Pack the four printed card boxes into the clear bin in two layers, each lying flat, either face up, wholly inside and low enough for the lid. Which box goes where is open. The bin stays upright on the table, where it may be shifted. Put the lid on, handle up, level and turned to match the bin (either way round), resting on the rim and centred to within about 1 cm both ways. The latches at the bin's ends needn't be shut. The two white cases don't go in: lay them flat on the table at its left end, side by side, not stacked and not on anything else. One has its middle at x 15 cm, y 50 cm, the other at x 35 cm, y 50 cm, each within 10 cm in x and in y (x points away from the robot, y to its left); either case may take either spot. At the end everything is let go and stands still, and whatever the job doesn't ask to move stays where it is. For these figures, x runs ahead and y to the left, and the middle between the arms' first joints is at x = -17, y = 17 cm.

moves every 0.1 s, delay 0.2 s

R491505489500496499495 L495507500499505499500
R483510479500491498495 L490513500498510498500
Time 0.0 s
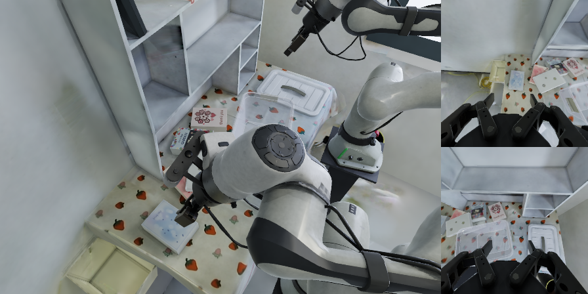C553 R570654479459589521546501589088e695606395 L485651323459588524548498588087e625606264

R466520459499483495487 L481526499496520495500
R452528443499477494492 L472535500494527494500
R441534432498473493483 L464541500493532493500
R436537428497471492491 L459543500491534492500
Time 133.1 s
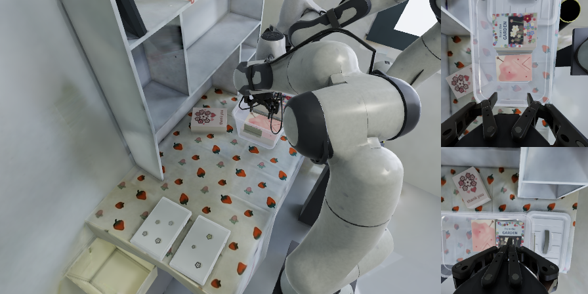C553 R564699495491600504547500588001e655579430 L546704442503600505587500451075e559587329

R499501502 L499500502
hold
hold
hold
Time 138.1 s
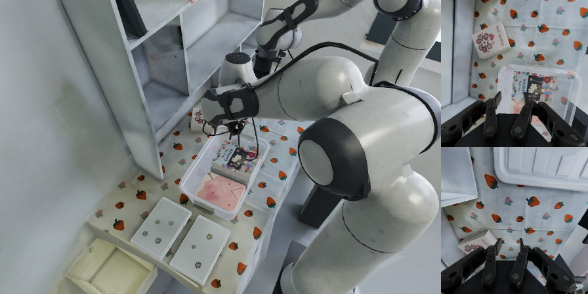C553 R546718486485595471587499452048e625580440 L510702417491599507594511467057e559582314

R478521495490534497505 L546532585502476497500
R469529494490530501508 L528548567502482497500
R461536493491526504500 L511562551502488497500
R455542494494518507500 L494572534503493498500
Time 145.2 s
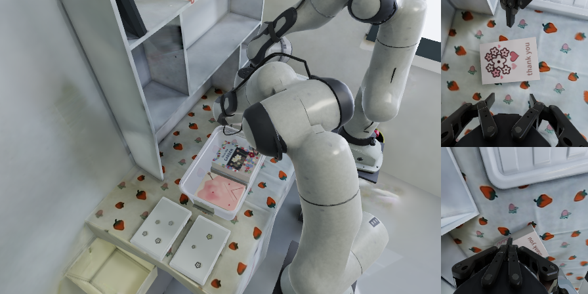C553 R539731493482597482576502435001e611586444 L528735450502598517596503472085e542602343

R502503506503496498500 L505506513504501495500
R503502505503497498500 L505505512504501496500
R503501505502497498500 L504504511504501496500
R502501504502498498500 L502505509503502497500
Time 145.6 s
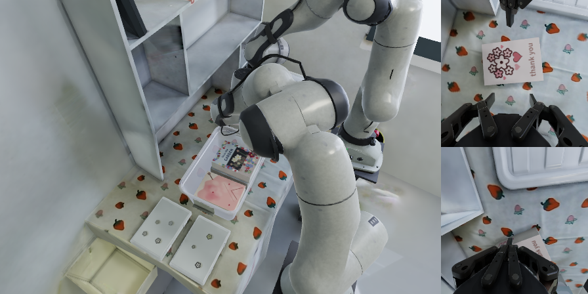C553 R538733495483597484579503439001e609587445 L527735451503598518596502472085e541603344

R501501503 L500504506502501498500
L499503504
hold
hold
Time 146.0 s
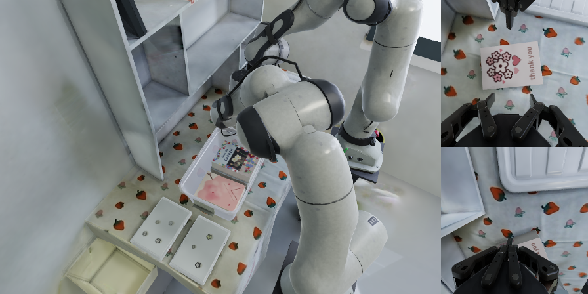C553 R539733496485598485581504442001e609587445 L528736454506598521596500471085e539604345

L502498499
L501498498
L500498498
L500498498
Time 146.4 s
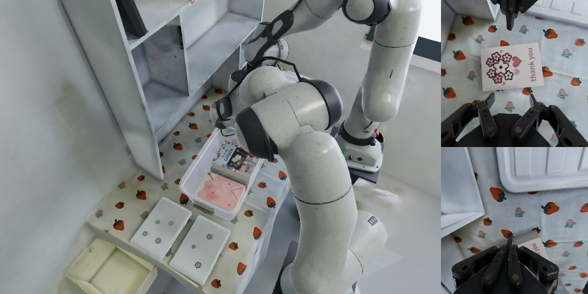C553 R539733496485598485581503441001e609587445 L528737455507597521596499471085e539605345

L500498498
L500498498
L500498498
L500498498
R492503499499496505500 L499501495499495504500
R484506498498492510500 L498503492498489508500
R482517497498492511500 L499513493498489508500
R485527497498494509500 L500522494498491508500
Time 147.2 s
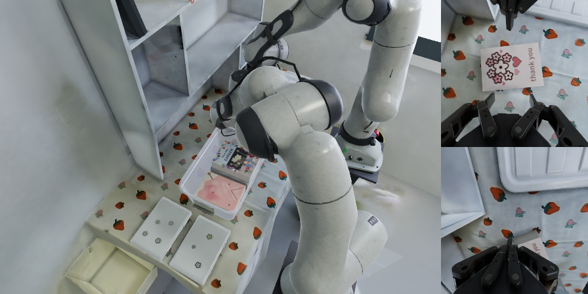C553 R538733496484598485581504442001e608587445 L528737454506598521596500473085e540605345

R490535497499497506500 L501529496499495506500
R493538495499498504500 L498535499500496504500
R493529491499499503500 L497531505500498503500
R493518488 L497525511
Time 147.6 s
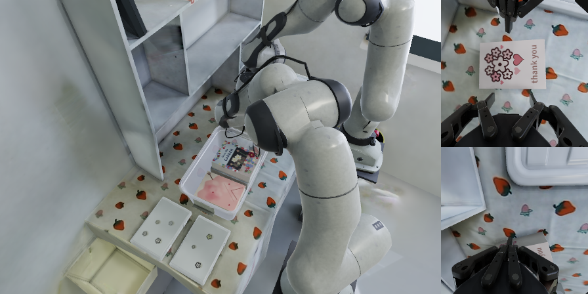C553 R535739495478596483584509447001e604590448 L529741454499598519598504480085e544606348

R492507486 L497515517
R492499485500500503500 L497506521501499503500
R494496489500500503500 L497504517500498503500
R497496492500501503500 L496505511499498503500
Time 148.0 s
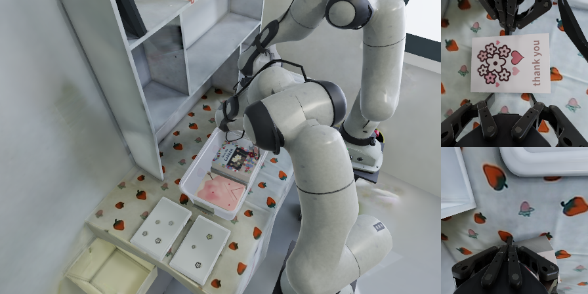C553 R534746492479596482585509448001e600593450 L529746455500598520598504481085e544609351

R498497490499500503500 L497505509
R498497489498500503500 L497505508
R498497489498500503500 L497505508
R498497489498500503500 L497505508
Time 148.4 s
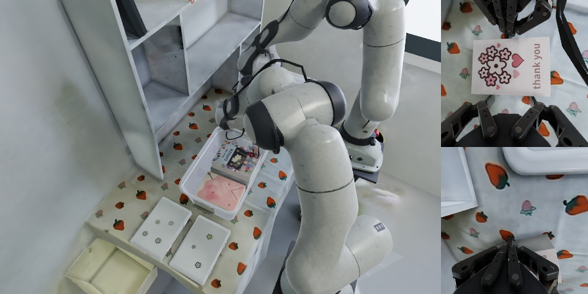C553 R533746492479596483585510448001e600593450 L529746457499598520598505481085e544610352

R499497489 L497505508
R500497489 L498504508
R500497489 L499504508
R501497489 L500502507
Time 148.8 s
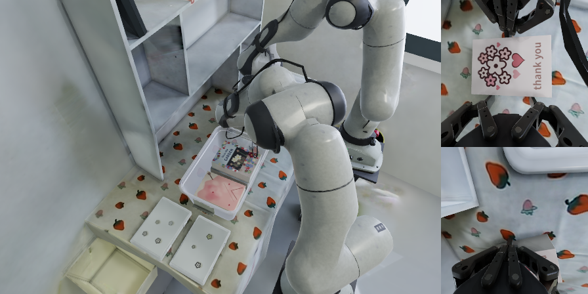C553 R533746492476596483584511447000e599593450 L529747457497598518598506482085e545611353

R501498488 L501501507
R501498488 L501501507
R501498489 L501500507
R501498489 L501500507
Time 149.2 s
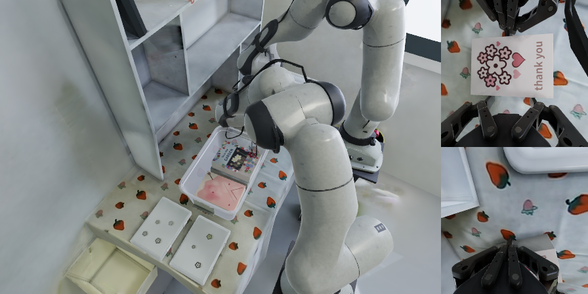C553 R533746492476596483584512447000e599593450 L528747457496598517598507482085e545611353

R501498489 L501500507
R501498489 L501500507
R501498489 L501500507
R501498489 L501500507
R501498489 L501500507
R500498485 L502497511
R498498481 L503494514
R498498480 L504492516
R497497478 L504491518503501499500
R500486476 L507479516504501499500
R502474475 L510468515505502499500
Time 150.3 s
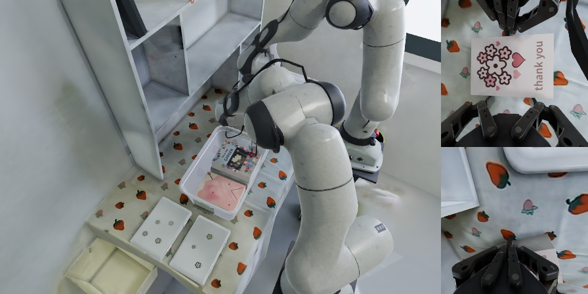C553 R532746492476596484584512447000e600593450 L528747457496599516598507482085e545611353

R505455468497502499500 L510448509507504499500
R507437461496504498500 L511429504509507498500
R509424452495505498500 L512415497511509498500
R510418444494505498500 L512408490512511497500
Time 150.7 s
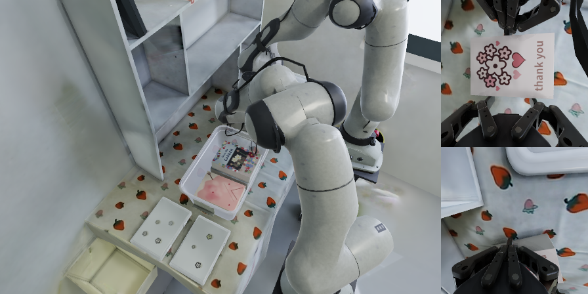C553 R532742493475596486583514446000e603591447 L528744458496599516598507482085e545609352

R511418438493506498500 L514407485512512496500
R512421435493506497500 L515409483513513496500
R510428429493505497500 L514415478513513497500
R507433424493505497500 L513422474513513497500
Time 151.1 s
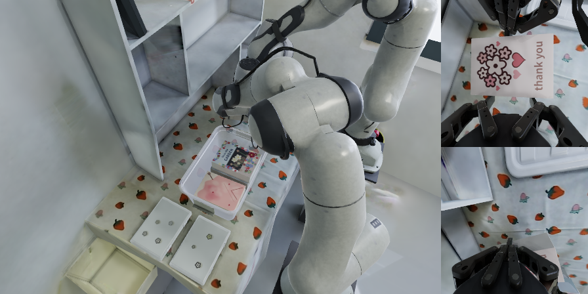C553 R532720488474596489578514439000e619582439 L526723453499598521597506476085e546598340

R501444415494504497500 L509434465512511498500
R497452408495504496500 L506443458511511499500
R492464402496503496500 L503458452509509500500
R488473399496502496500 L501468449508508501500
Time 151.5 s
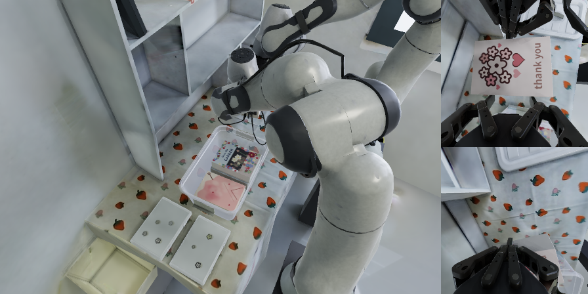C553 R532702476473595488573513433000e637578431 L523704442505596527595504468085e551586323

R485481398496501496500 L500477448507507502500
R483485398497501496500 L499483448507506502500
R481485399497501496500 L498485449507505501500
R478484399497501497500 L497486449507504501500
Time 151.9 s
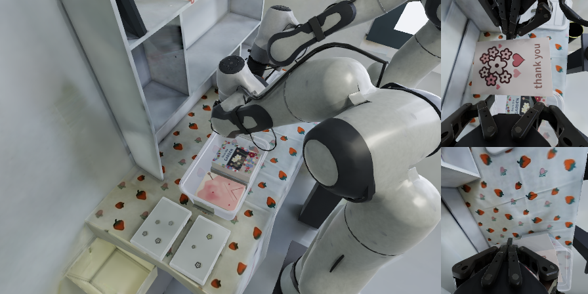C553 R528696455474596488570510430000e644578425 L517697423508596528592504462085e562580310

R476482400497501498500 L495485450507504501500
R473480400498502499500 L494485450507503501500
R470479400498502499500 L493485450507502501500
R468479400 L492485450507501500500
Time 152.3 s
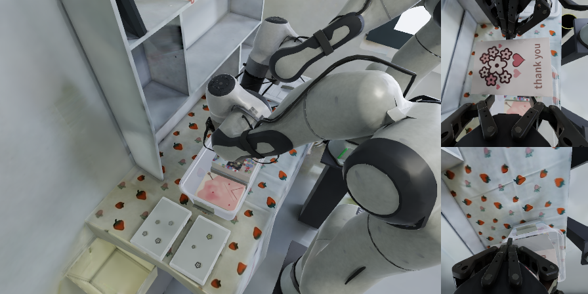C553 R524695434476596487569507428000e644578422 L511697402509596528590504457085e572578301

R466481401497502499500 L491485450507500500500
R465484401497502499500 L491485451507500500500
R465491405497502498500 L492488454506500500500
R466497408497502497500 L492491455505500501500
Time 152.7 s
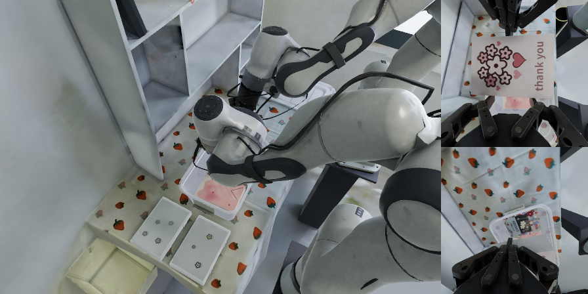C553 R519690413476596488567508426000e644578419 L505697382510596528588504453085e578578293

R471510427497501497500 L498500472503499502500
R477521446497500497500 L503508487501498503500
R481528463498500497500 L509514501499498503500
R482530471 L509517508498498505500
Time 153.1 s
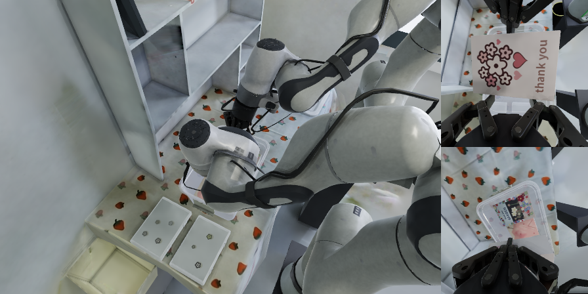C553 R515690397477597490565508425000e638578418 L499698366510596527588504452085e581578289

R482530475499501500500 L507521508497498505500
R482530478500501501500 L506525506497497504500
R483521479 L506520505498497502500
R483512480498501502500 L506513504500497501500
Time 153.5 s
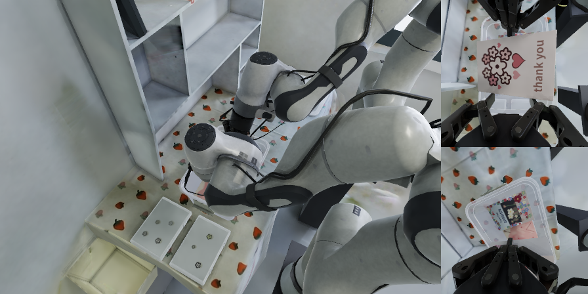C553 R515699395481598491566505425000e631579420 L499703364506597524587506451085e580578290

R483503482498501503500 L505507503501497501500
R483498483498501504500 L504502502501497501500
R482496484498501504500 L504501502501497501500
R483496485498501504500 L505501501501497501500
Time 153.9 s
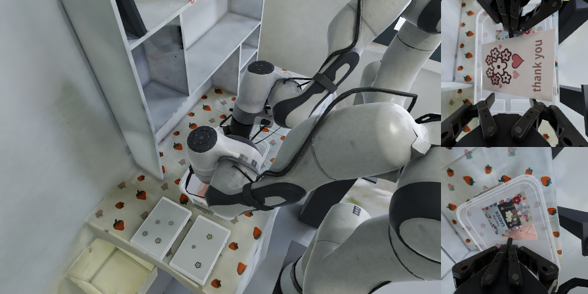C553 R516705395483598491566505425000e627579420 L498707364506597522587506451085e577578292

R483496485498501504500 L505501501501497501500
R483496486498501504500 L505501500501497501500
R483496488498501503500 L506502500
R482495489498501503500 L507502500
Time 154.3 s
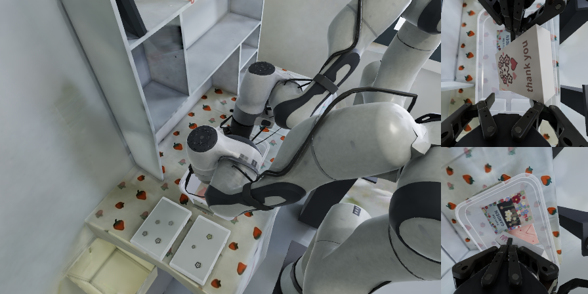C553 R516705394482598491566505425000e627579420 L498707364505597522587506452085e577578292

R482495489498502503500 L507502500
R482495489498502503500 L507502500
R483495489498502503500 L507502500
R483495489498501503500 L508502500
R483496489498501503500 L508502500
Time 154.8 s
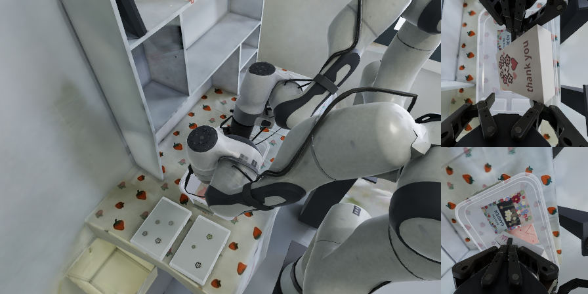C553 R516705394482598491566505425000e627579420 L498707364504597522587507452085e577578292

R483496489498501503500 L508502500
R483496489498501503500 L508502500
R484496489498501503500 L508502500
R484496489498501503500 L508502500
R484496489498501503500 L508502500
R484496489498501503500 L508502500
R484496489498501503500 L508502500
R484496489498501503500 L508502500
R484496489499501503500 L509502500
R484496490499501503500 L509502500
R483494487499501503500 L510502503
R482493485499501503500 L511502505
R477492482499501503500 L507502504
R473491478499501503500 L502502503
R469492476498501503500 L498503502
R467494475498501502500 L494505501
R468500476498501502500 L496510502
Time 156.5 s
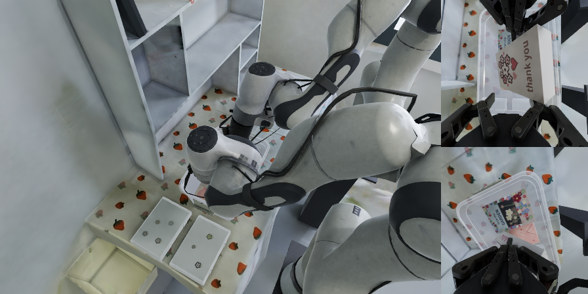C553 R514705394481598492566506425000e626579420 L497707364504597522588507452085e577578292

R470505479498501502500 L497514505
R474505480497501502500 L500513506
R476502482497501502500 L502510507
R478498484498501503500 L503505507
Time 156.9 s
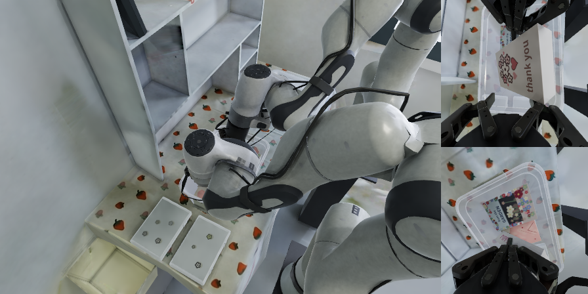C553 R512706393482598492566506425000e622580421 L494709362503598522589508454085e576578293

R480495485498501503500 L502502506
R481494487498501504500 L502501505
R482495488498501504500 L502500504
R484496489498501503500 L502501503
